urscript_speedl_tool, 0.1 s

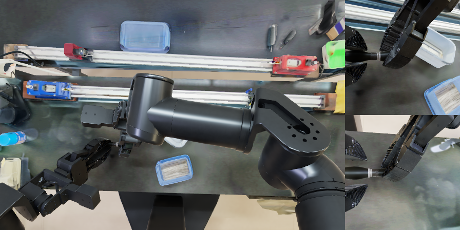R -161 786 -82, -33 86 -38, 4 41 91, 41. L -218 785 -86, 46 77 44, -2 50 -87, 21. Camera 861, -1 100 1, 100 1 0

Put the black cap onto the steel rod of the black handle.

speedl(in_tool([-0.006, -0.013, -0.056, 0.00, 0.00, 0.00]), a=5) # right
rq_move(153) # right
speedl(in_tool([0.000, 0.000, 0.000, 0.00, 0.00, 0.00]), a=5) # left
rq_move(255) # left
